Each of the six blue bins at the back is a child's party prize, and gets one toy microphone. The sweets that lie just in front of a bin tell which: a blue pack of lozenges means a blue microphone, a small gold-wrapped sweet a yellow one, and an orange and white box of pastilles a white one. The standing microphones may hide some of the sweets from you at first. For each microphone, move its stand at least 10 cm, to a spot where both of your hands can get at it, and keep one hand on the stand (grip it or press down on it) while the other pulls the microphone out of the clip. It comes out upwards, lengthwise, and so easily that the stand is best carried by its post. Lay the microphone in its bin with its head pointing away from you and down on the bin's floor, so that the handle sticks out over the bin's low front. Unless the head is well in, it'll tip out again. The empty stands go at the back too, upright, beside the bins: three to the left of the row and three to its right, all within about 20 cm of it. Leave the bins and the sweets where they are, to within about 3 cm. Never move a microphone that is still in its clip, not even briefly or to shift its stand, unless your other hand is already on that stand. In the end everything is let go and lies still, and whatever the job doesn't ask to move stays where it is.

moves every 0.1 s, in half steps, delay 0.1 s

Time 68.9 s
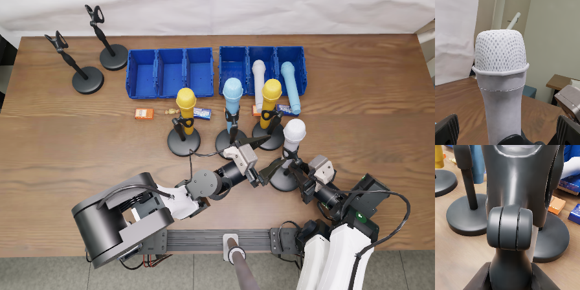C573 R550662291443536574579498561024 L534635295586479547544482412067

R489496499505494507490 L514516507
R490500497504494506490 L514518507497498505500
R490502497502494505490 L516520508497498505500
R490504497502494505490 L513522506497498505500
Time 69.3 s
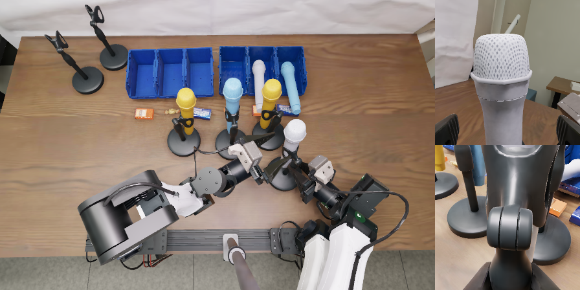C573 R549662292442534574579499562024 L537634297586478547544482412067

R491504496502494505490 L507524503497498505500
R491504496503496504490 L504524500497498507500
R491502496 L503522499497498505500
R493502497 L503520499497498505500
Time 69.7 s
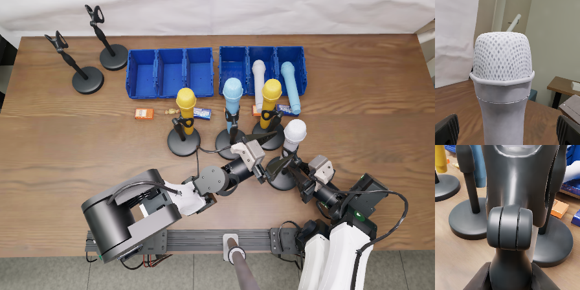C573 R549663292441533574578500562024 L538635297586479547544482412067

R494502495 L502518501
R494502495 L502518501
R493502497 L500520500
R493502497 L500520500
R494502495 L501520498499500506500
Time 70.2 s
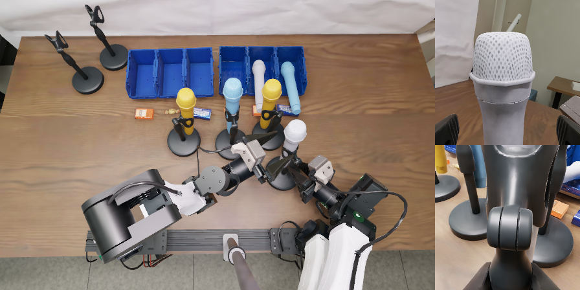C573 R549663292441533574578500562024 L538635297585478547544482412067

R494502495 L501520498499500506500
R494502495 L500520500497500505500
R495502496 L501520498
R495502496 L501520498
R496502498500498500490 L518526509499498506500
R500500500500500500490 L537532520498498508500
L544536524498498508500
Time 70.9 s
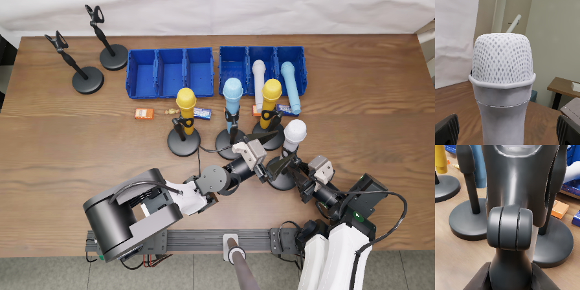C573 R549663292441533574578500562024 L540635299585478547544482412067

L541534520498498508500
L532528516498498508500
L527526513498498508500
L514522507499498506460
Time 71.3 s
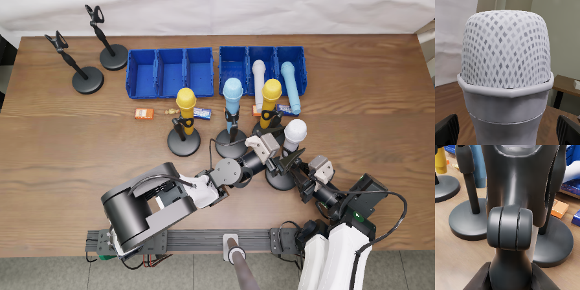C573 R549663292442533574579500562024 L546637302586480547544482412067

L507524503499498506460
L503526499499498506460
L503526499499498506463
L503526499499498506463
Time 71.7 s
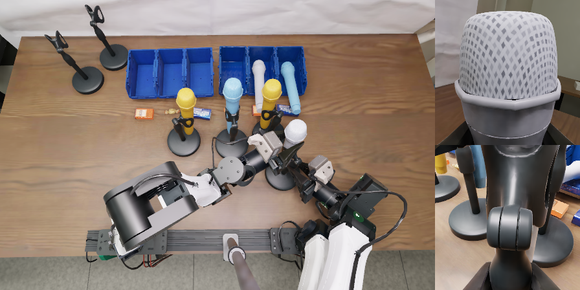C573 R549663292442533574579500562024 L547636302586479548544482412038

L503526499499498506463
L498498499503498499490
L491470500507496490490
L487442500511496483490
L480416499514496476490
L476388504514496476490
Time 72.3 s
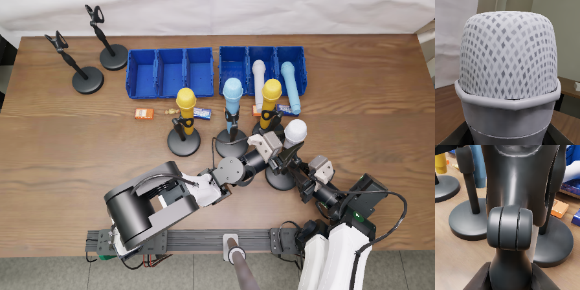C573 R549663292442533574579500562024 L547636302585478548544482412038

L473364505514496476490
L477366502513498477490
L477366507511498483490
L480374510506500492490
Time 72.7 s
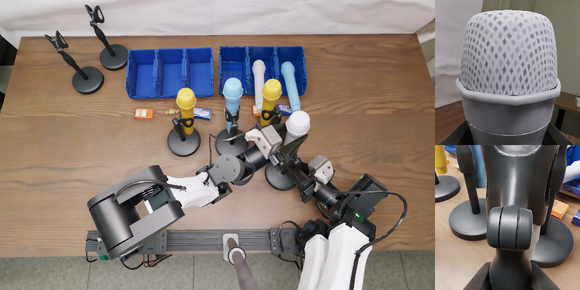C573 R549663292441533574578500562024 L545622303583471549545482413038

L478382509505502494490
L476374508506502492490
L478384509504504497490
L481398506504504497490
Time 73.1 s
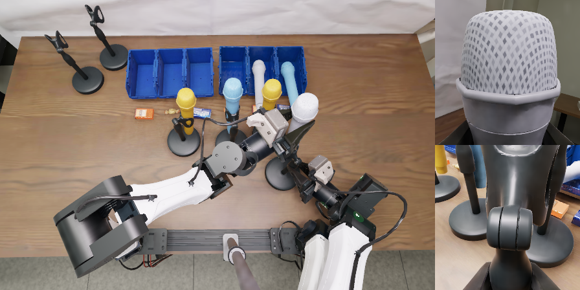C573 R549663292441533574578500562024 L545610306583474550547482413038

L479392506504506497490
L482398505500506500490
L481410502501506498490
L487422509503504493490
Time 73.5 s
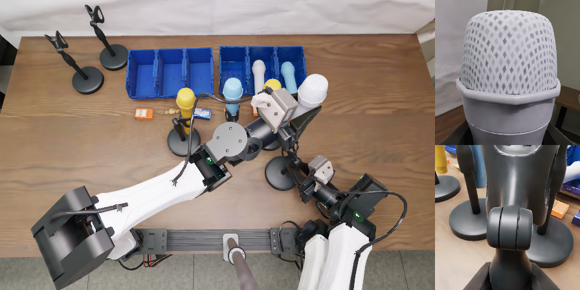C573 R549663292441533574578500562024 L544599309584481550547482414038

L491442518503502495490
L495460524501500498490
L497472525500498500490
L500482522
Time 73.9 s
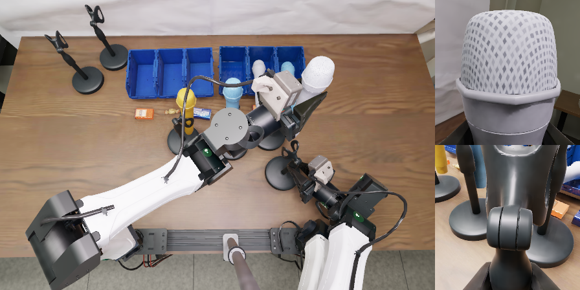C573 R549663292441533574578500562024 L544592312584480551548481414038

L502492523499500502490
L504496524498500504490
L502494523498500504490
L501490521
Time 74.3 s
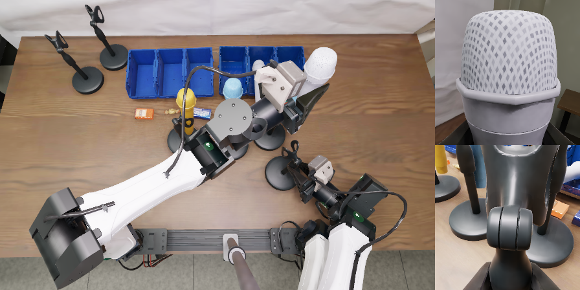C573 R549663292441533574578500562024 L545592315583483553550481415038

L499490515
L499494511
L499496506
L500496504
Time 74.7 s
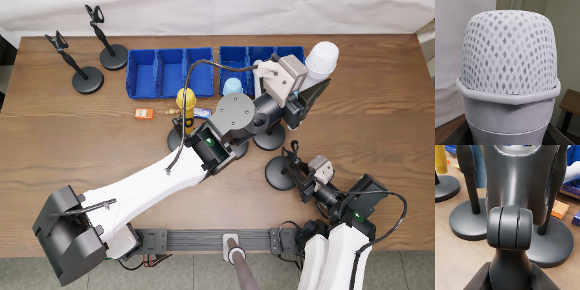C573 R549663292441533574578500562024 L545592317583483553550481415038

L497494505
L497494505
L497496505
L497494505
L497496505
L497494505
L497496505
L497494505
L497496505
L497496505
R500470500 L483496512497498505490
R500440500 L470496516495496511490
R504438506 L467486513498496508490
R519418525511502496490 L447462512501494507490
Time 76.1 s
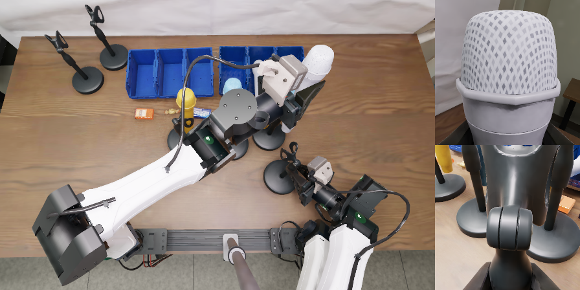C573 R548662290441536572579504562024 L544597319583492555553480417038

R525400535514504498490 L431448509502492510490
R535390546514506503490 L411442514502488514490
R541394553511508505490 L402438514501488516490
R531418542507506508490 L428440507505492509490
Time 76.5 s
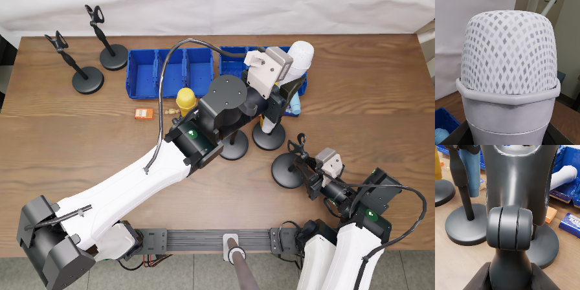C573 R553652295445538575580499559024 L533599324578510561562481424038

R536424544507508508490 L430446506505492509490
R544424552510510507490 L427462509500492513490
R542424551510510507490 L430468511501492512490
R544424555510510507490 L426458511502492510490
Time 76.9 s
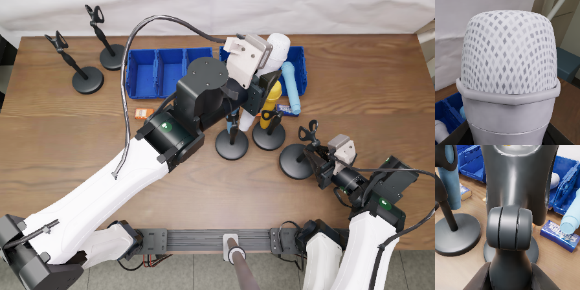C573 R558648301448538577583499556024 L523599327573520565568483429038

R546426560507512508490 L419462507497492514490
R545426558508510506490 L426462506498492513490
R545426562508512506490 L425460508501492512490
R547428567510512507490 L421466506498492513490
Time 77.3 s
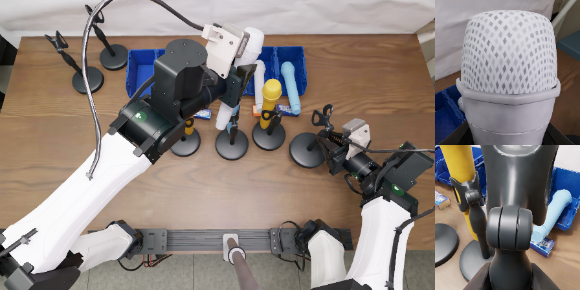C573 R566644309453538580586500551024 L512600330566533568575485435038

R543432563510510507490 L425472508497492512490
R541432567507510508490 L424472510497492512490
R543432572507510508490 L424476510495492511490
R541432571508510506490 L429482512495492511490
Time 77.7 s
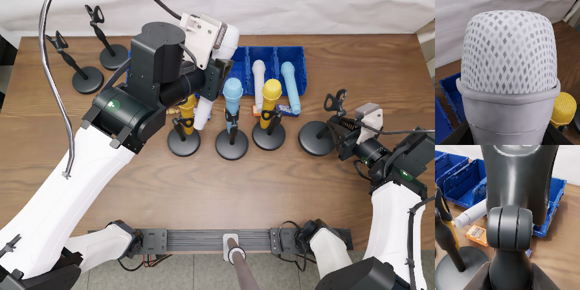C573 R573642318458538582589501545024 L499601332556546569581487443038

R543432576509512504490 L431492518494492513490
R541432580509514504490 L432504520489492513490
R539434579509514504490 L437512525489492514490
R541434580509514504490 L440524531487492514490
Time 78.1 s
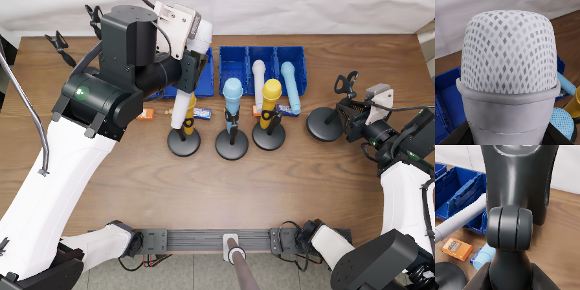C573 R580639328463538585592501540024 L486602335546555569586489451038

R540434586511516505490 L440530536485492513490
R539434585512516503490 L441530534486492511490
R536434586512516503490 L442536536486492511490
R535434588512516503490 L444538537486492511490
